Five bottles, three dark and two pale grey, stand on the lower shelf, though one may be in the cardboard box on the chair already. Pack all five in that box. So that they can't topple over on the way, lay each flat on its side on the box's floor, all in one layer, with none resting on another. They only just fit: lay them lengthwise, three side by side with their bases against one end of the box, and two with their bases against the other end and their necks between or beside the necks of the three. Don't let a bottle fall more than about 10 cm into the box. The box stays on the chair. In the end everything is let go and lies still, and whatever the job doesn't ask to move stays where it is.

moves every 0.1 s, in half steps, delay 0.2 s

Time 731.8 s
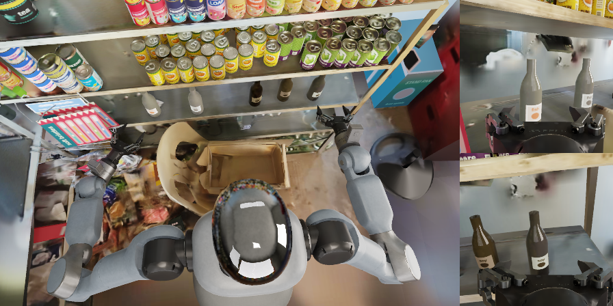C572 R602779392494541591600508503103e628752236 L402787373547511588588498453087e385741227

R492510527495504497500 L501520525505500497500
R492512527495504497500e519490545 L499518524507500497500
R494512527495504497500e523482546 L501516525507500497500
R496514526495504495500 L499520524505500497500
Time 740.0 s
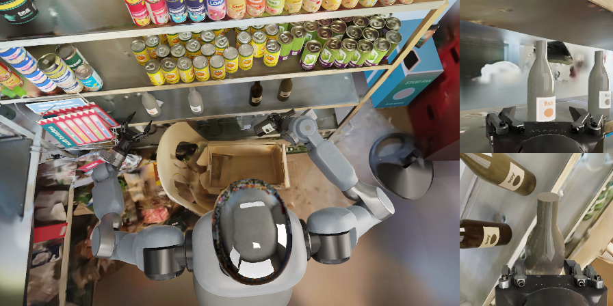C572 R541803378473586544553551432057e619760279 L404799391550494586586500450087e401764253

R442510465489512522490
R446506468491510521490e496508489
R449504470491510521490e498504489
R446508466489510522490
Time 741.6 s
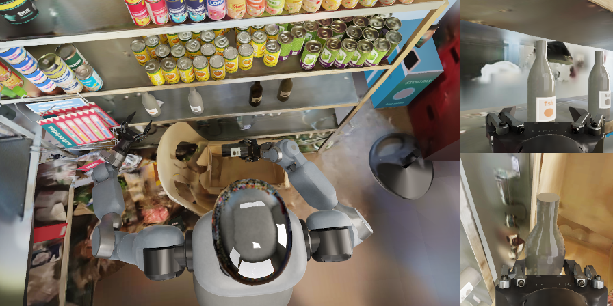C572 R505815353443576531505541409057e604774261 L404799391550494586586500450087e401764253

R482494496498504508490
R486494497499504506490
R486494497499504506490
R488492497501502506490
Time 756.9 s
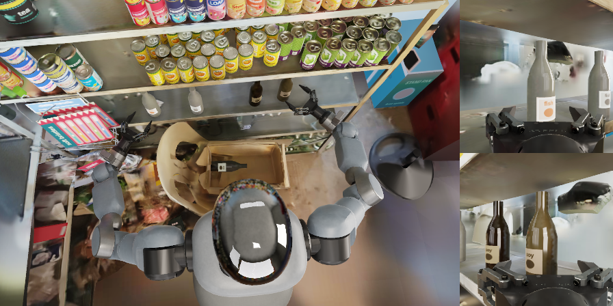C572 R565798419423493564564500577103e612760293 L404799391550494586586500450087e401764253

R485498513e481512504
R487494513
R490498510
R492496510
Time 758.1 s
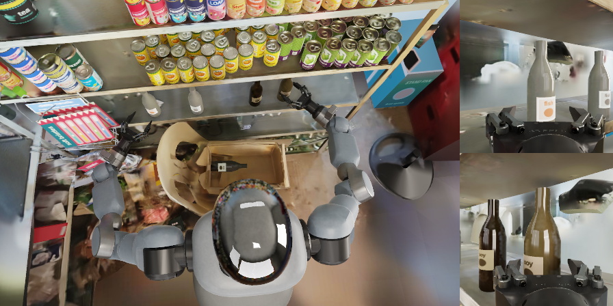C572 R560798423423493564564500577065e606762296 L404799391550494586586500450087e401764253

R501496504500502500460
R501496504500502500460
R500494502502500502460
R500494500
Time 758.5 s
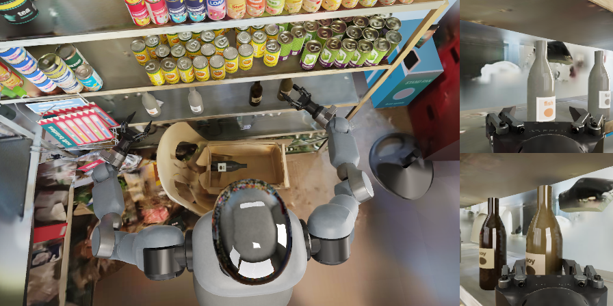C572 R560798424424494564564500577057e606762296 L404799391550494586586500450087e401764253

R500496502
R500496502
R500496502
R499496504
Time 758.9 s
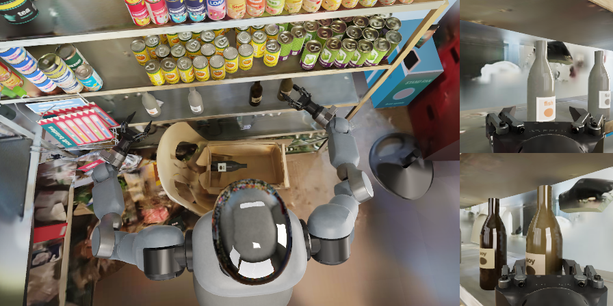C572 R560798423423493564564500577057e606762296 L404799391550494586586500450087e401764253

R499496504
R500496502
R500496502
R500496502
R500496502
R500496502
R500496502
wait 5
R491470484497498493490
R483440468497494487490
R467438444498488479490
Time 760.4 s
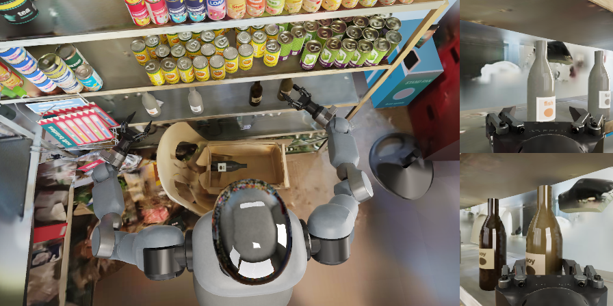C572 R560796422424497564564501576057e611760291 L404799391550494586586500450087e401764253

R455458435497486477490
R455478433496486481490
R461488436496488481490e540478456
R461492434497490477490e538476457
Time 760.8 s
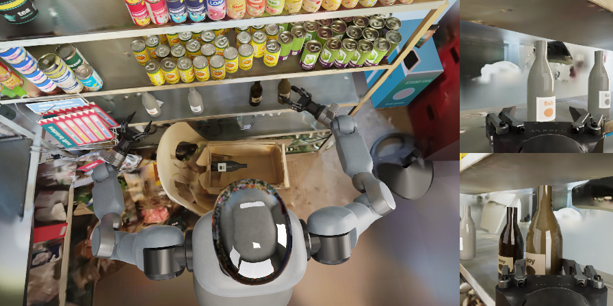C572 R555790412420510559559495581057e622756282 L404799391550494586586500450087e401764253

R466492441498490481490
R466496441498488481490
R466508439497490477490
R466512441496490479490
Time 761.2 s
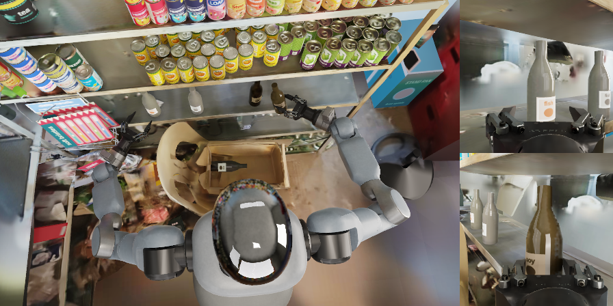C572 R549790401419524553552489585057e629751275 L404799391550494586586500450087e401764253

R462514440498488481490
R466522439496488479490
R468522442496490479490
R465522443498490479490e507492485
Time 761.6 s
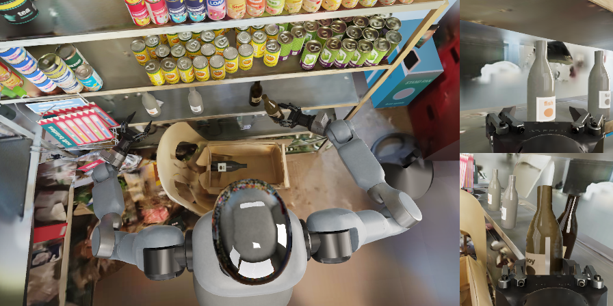C572 R542796388421540546543484589057e634745271 L404799391550494586586500450087e401764253

R464526441498488479490e505496489
R465524443496490483490
R465524445496490481490
R466528441497488477490
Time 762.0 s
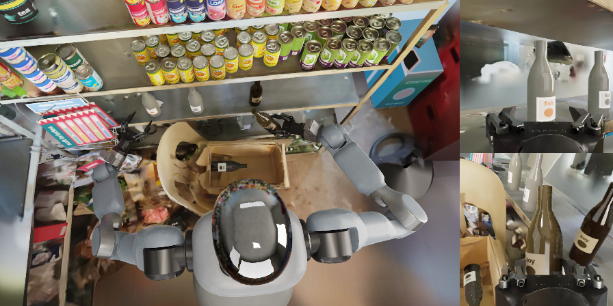C572 R537801378424552540536482592057e636743270 L404799391550494586586500450087e401764253

R465524443498488481490
R466520448500490482490
R468526448498490479490
R466522450498490481490
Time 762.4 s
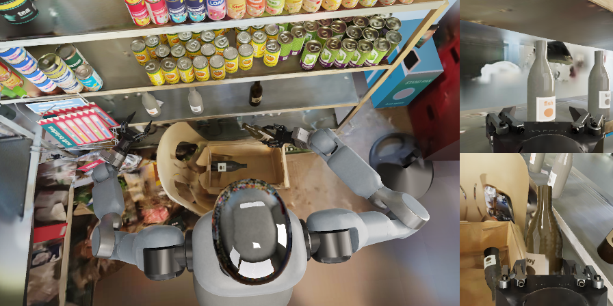C572 R531808367431564534527479594057e636743270 L404799391550494586586500450087e401764253

R474510470500492490490e491512504
R479506475500494492490e491512502
R485512476498496489490
R481512473498494491490
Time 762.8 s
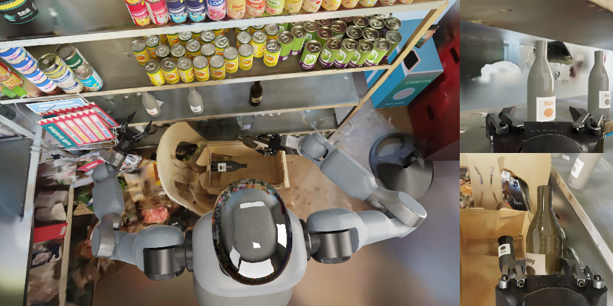C572 R527812360437572529520478596057e635744272 L404799391550494586586500450087e401764253

R482506478499494494490
R487506485501496494490
R488504487
R490502490500498498490
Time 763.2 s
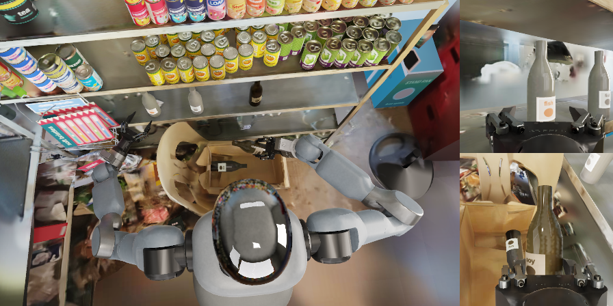C572 R524815355440576526515479597057e634745273 L404799391550494586586500450087e401764253

R494504490501498496490
R492504490
R492502492500496498490
R493502492501496496490
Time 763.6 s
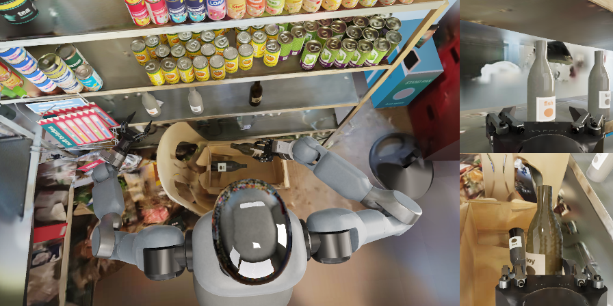C572 R523816353442577526514479597057e634745273 L404799391550494586586500450087e401764253

R495500495
R495498497
R496498499
hold
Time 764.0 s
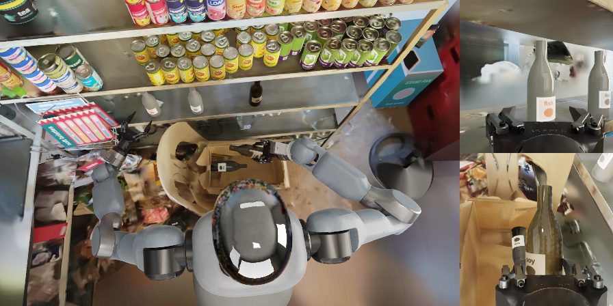C572 R523816352443578525512478597057e633747274 L404799391550494586586500450087e401764253

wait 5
R503530505502502492490
R507560506502502482490
R510574502500502480490
R509572506502502480490
R510574508502502480490
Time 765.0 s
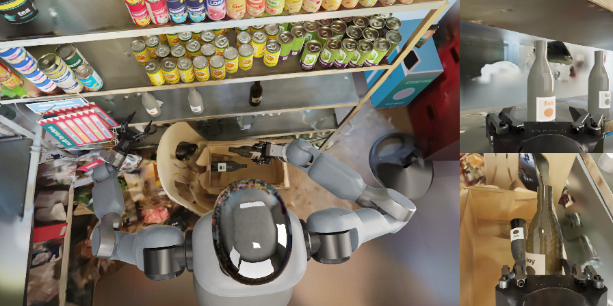C572 R523825352450583526511476596057e630749276 L404799391550494586586500450087e401764253

R509574504502502480490
R513576507503502478490e466536505
R513576507502502480490e462538504
R512576503502502482490
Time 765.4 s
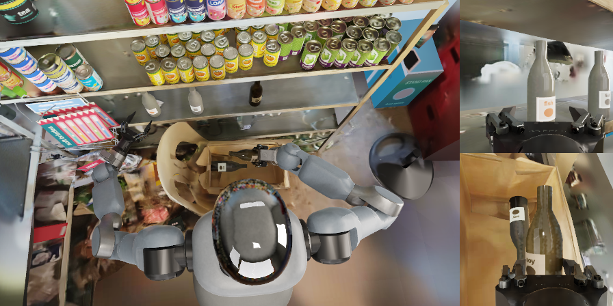C572 R525839355464588530507471595057e624755279 L404799391550494586586500450087e401764253

R518580502503502478490
R519578508505502479490
R515574505504502480490
R523576507505504479490e440552464
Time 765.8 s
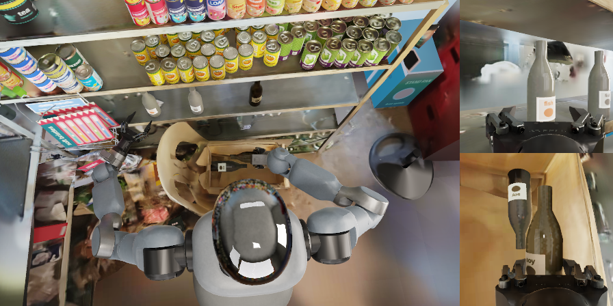C572 R527853357476591534503466594057e615763278 L404799391550494586586500450087e401764253

R525572509506504481490e447544470
R521556507505504487490
R521546505503504488490
R519538506503502488490
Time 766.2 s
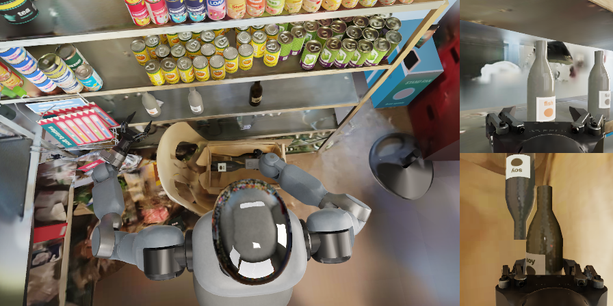C572 R530866359487592538500462592057e605771274 L404799391550494586586500450087e401764253

R514534503502500490490e466522476
R513528505502500492490e466524470
R511526496
R513524495499502496490
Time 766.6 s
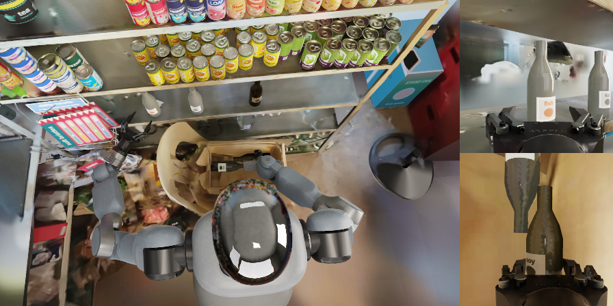C572 R531872361493591541497459591057e601774272 L404799391550494586586500450087e401764253

R511520496
R505516495499502496490e471518473
R505514495499502494490e464520468
R506516493
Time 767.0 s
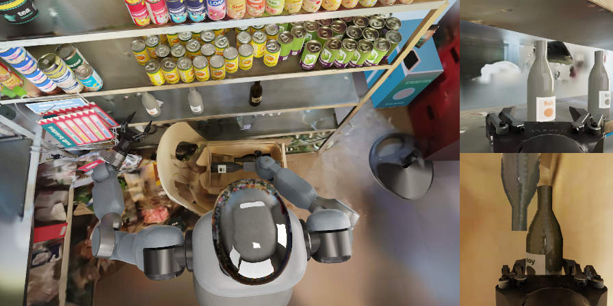C572 R532875361496591541496459591057e596777269 L404799391550494586586500450087e401764253

R510516494499500496490
R510514494499500494490e474512480
R503508497499500496514e476512480
R500508492498502500511
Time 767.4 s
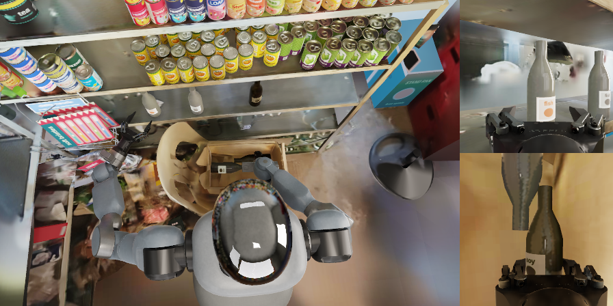C572 R533877361498591541495459591057e592779266 L404799391550494586586500450087e401764253

R507506495498502500510
R509506496
R509504498
R509504498
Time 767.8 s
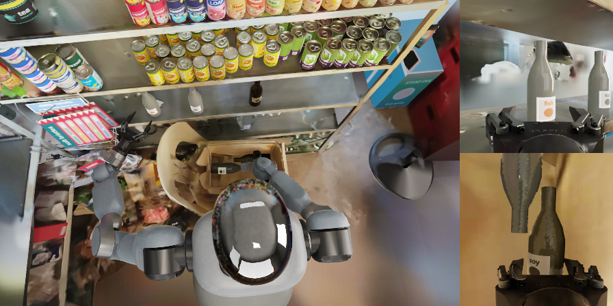C572 R532877361498592540496460591066e590780265 L404799391550494586586500450087e401764253

R509504498
R509504498
R509504498
R509504498
R507504497
R507504497
R504504499
hold
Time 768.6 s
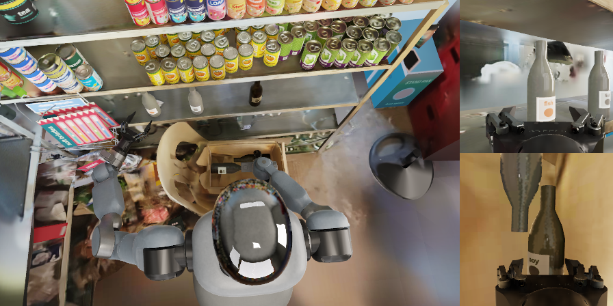C572 R533877361498592540496460591067e590780265 L404799391550494586586500450087e401764253

hold
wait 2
R500464484501498504500
R501428469502496509500
R497418469505492524500e541486423
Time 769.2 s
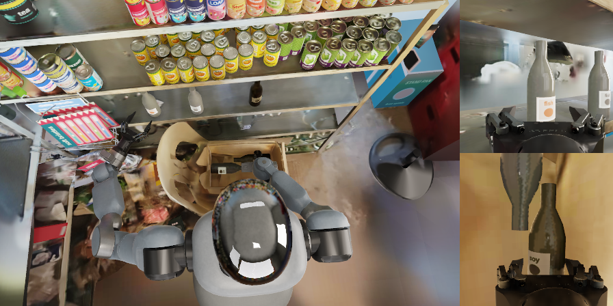C572 R534875360498591541496459591067e592779262 L404799391550494586586500450087e401764253

R491424476507490534500e536484410
R503426476508496537500
R501418484511498535500
R499414487509500535500
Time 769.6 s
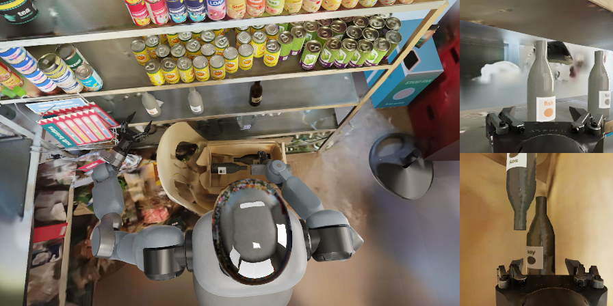C572 R534859356478587544500455589067e600776250 L404799391550494586586500450087e401764253

R500412492508502537500
R504414501508504537500
R507420504507504534500
R506428520506504536516
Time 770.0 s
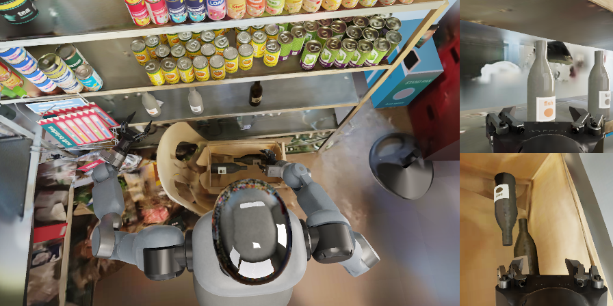C572 R534842355457575550514451586067e607770239 L404799391550494586586500450087e401764253

R508434530504504536516e495500487
R511446543501504535521
R507452551500504537513
R509456563500504537517
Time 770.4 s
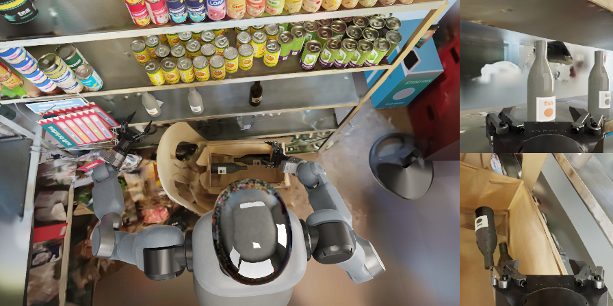C572 R535826362438557554531455584088e608770237 L404799391550494586586500450087e401764253

R510462566498502536511
R510464566497502534509
R510466566497504534500
R505480544499502522500
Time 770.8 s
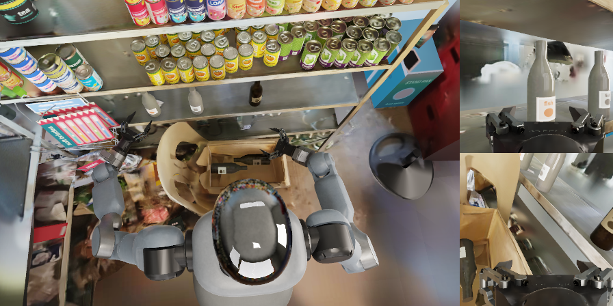C572 R537818373427542554541464583102e605772243 L404799391550494586586500450087e401764253

R505482542499502522500
R501470551497502530500
R504478546497502522500
R504480546497500522500
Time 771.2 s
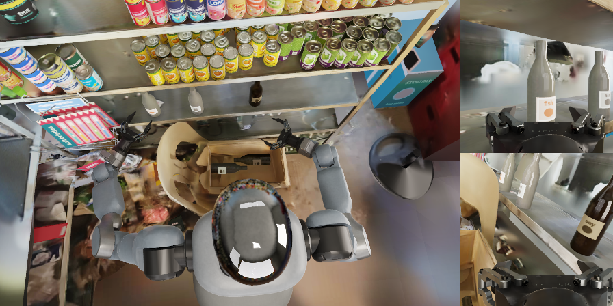C572 R538811385421526556550474583103e602775254 L404799391550494586586500450087e401764253

R503472554497500530500
R504478546499502524500
R506482540497502522500
R501480541497502524500
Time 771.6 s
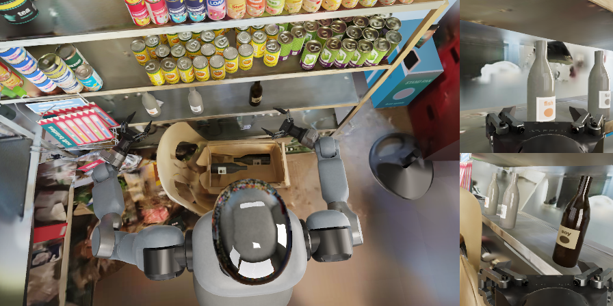C572 R539806393418515556554482583103e598777263 L404799391550494586586500450087e401764253

R502476546499502522500
R501488525499500512500
R500492520500500510500
R498488520499500514500e480502526
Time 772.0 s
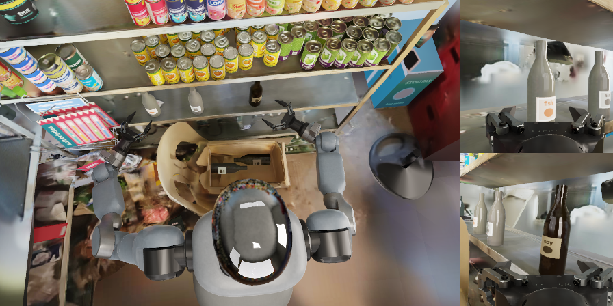C572 R540803401418504557556491582103e594778271 L404799391550494586586500450087e401764253

R497488522499500514500
R500490518500500510500
R499492514498500508500
R498492510499500506500
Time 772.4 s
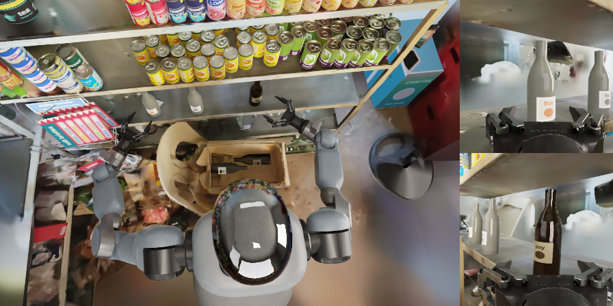C572 R540801404418498557557496582103e592778275 L404799391550494586586500450087e401764253

R496494507501500506500
R496494509501500506500
R496494509499498506500
R496492507501498506500
